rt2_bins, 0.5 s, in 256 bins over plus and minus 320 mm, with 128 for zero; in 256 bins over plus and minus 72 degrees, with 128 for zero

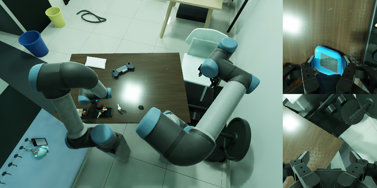R 320 -351 399, 0 -2 -100, -83 -55 1, 85. L 363 438 23, 0 0 -100, -99 -10 0, 56. Camera -196 17 1172, 47 2 -88, 3 -100 -1

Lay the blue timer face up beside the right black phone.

0 128 128 128 128 128 128 0 128 128 129 128 128 128 38
